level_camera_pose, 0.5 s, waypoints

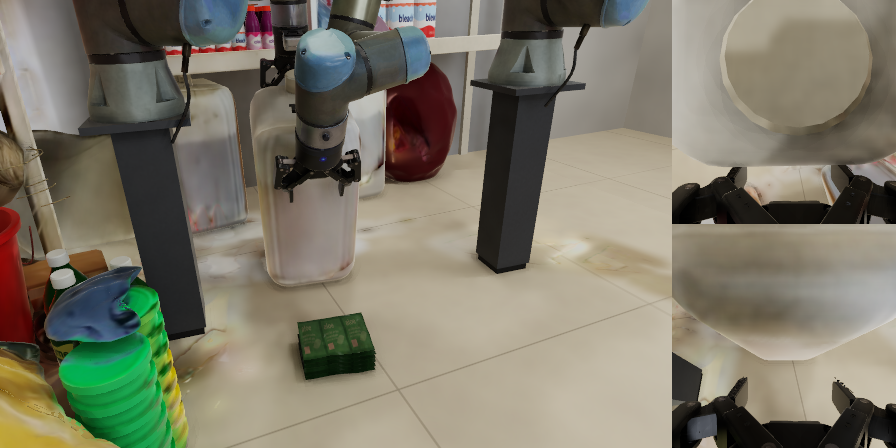R -47 299 785, -10 83 55, 98 0 18, 88. L -99 184 1067, -2 99 13, -98 0 -18, 88. Camera 576, -1 42 91, 100 3 0
R488575446490583555598500518088 L475546517498599513402500482088

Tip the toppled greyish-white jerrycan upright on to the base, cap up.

R488575446490582557598500518088 L474549524499600505402500482088
